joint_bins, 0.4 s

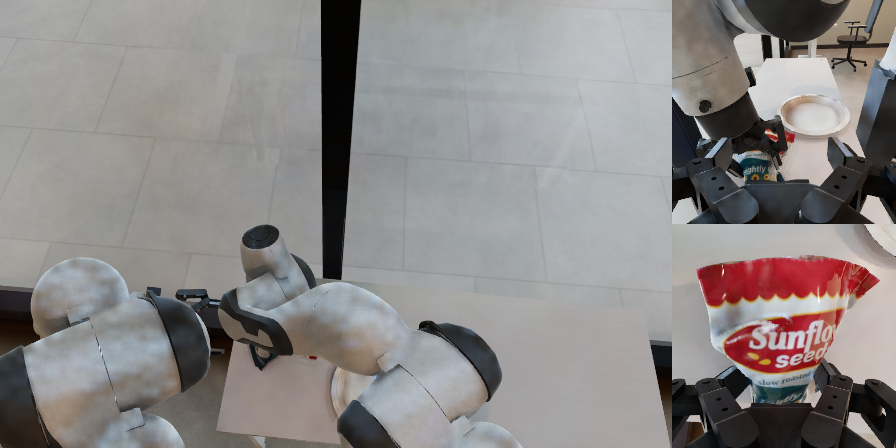R joints 43 48 -1 -94 9 130 68, 457 189 62, -20 -4 -98, -95 -23 21, 59. L joints -1 26 36 -134 -65 86 122, 401 282 207, 9 -93 -34, -100 -8 -5, 85. Camera 80 54 1240, 49 1 -87, 6 -100 2

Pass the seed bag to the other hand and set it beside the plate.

130 120 127 121 128 131 134 55 128 128 128 128 128 128 128 255
